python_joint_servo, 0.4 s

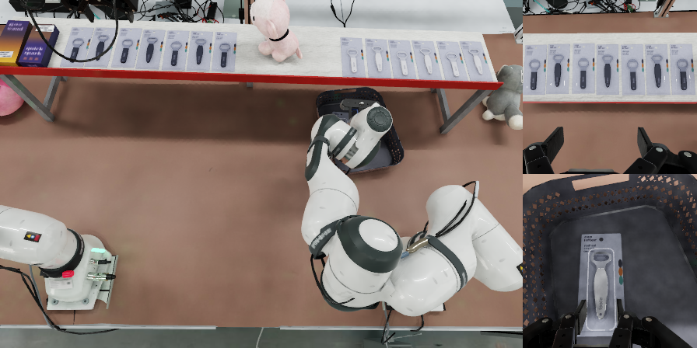R joints -61 -70 107 -148 106 137 -29, 441 -355 42, 41 -4 -91, -7 -100 1, 40. L joints -12 -18 -14 -105 2 100 -24, 461 310 520, 24 0 -97, -2 -100 0, 88. Camera -165 -25 1075, 40 -2 -92, 0 -100 2
right.servo_j([-1.059, -1.222, 1.860, -2.576, 1.845, 2.392, -0.514])
right.gripper.move(0.040)
left.servo_j([-0.218, -0.318, -0.246, -1.839, 0.038, 1.746, -0.425])
left.gripper.move(0.088)

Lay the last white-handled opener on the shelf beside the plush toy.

right.servo_j([-1.087, -1.235, 1.886, -2.553, 1.871, 2.396, -0.529])
left.gripper.move(0.089)
